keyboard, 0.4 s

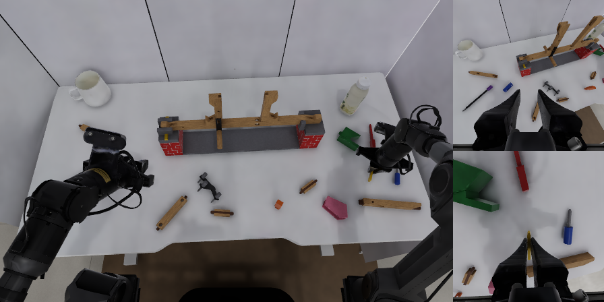R 423 801 334, 0 100 -1, 93 -1 -37, 6. L -210 581 259, 20 75 62, 96 -4 -27, 32. Camera 834, -2 90 44, 100 2 0

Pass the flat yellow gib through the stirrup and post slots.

R> a39 r31 w22 i3 e1 x6 L> d51 r7 w17 i6 e8 l5
